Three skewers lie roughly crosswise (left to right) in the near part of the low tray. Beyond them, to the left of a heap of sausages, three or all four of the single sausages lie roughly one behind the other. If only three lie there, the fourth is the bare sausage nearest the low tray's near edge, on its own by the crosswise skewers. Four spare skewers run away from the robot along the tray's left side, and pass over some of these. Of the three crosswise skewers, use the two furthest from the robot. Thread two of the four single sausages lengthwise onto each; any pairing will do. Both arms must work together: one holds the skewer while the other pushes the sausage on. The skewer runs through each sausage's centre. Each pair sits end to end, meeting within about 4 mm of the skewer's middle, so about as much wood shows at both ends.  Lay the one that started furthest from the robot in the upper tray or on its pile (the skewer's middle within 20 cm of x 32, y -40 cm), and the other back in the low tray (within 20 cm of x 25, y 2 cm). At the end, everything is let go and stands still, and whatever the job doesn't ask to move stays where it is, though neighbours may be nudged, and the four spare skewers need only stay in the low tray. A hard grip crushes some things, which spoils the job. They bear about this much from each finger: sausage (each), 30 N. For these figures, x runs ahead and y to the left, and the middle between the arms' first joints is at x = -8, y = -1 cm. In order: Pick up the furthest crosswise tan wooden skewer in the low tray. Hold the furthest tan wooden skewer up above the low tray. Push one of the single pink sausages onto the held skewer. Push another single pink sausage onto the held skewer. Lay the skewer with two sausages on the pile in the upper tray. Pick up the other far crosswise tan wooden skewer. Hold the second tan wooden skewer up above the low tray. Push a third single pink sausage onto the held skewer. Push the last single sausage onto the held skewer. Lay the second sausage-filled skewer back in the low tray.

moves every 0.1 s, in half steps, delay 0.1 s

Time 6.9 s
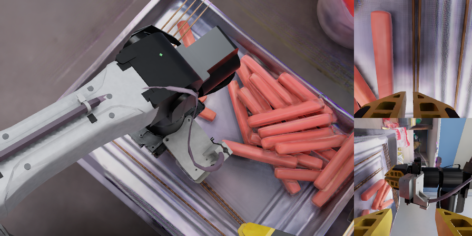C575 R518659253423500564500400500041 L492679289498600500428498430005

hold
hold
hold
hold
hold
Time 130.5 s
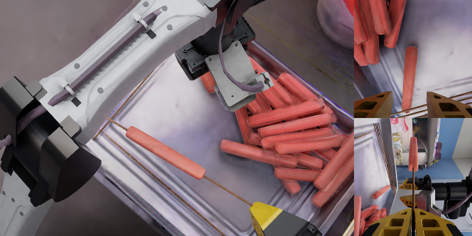C575 R522656260432500573501400501001 L509668313503600501413503450031

L500534522495512503500
L499536520493510504500
L496534519493508504500
L495530515493508504500
L493530512495506503500
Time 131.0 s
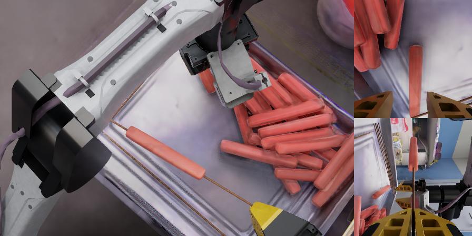C575 R522656260432500573501400501001 L511673316502600499410501457031

L493532512495504503500
L491532508495502503500
L490532507493500504500
L486532504492500505500
L485530503492498505500
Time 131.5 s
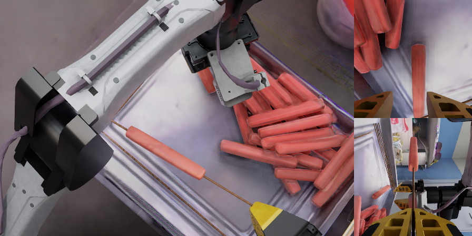C575 R522656260432500573501400501001 L511673317502600500408502460031

L487530502492498505500
L487530502492498505500
L487530502492498505500
L489524502493498504500
L496518501
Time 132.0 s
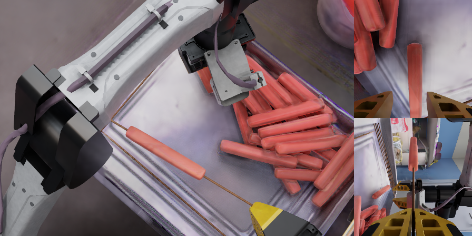C575 R522656260432500573501400501001 L509676317500600498409499459031

L502508499
L503502498
hold
hold
hold
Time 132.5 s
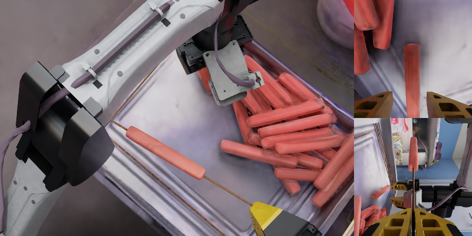C575 R522656260432500573501400501001 L509677317500600497409498459031

L501508502
L498516504
L495528503
L492526503498498501500
L491518504
